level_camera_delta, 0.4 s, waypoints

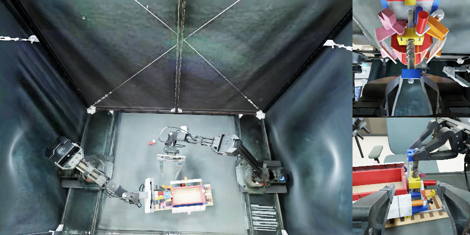R -9 1054 185, -7 13 -99, -100 -3 6, 61. L -20 1038 96, 86 51 7, -8 0 100, 27. Camera 1235, 2 89 45, 100 -2 0

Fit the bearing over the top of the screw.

R500500500500500500500 L503507500499500500473
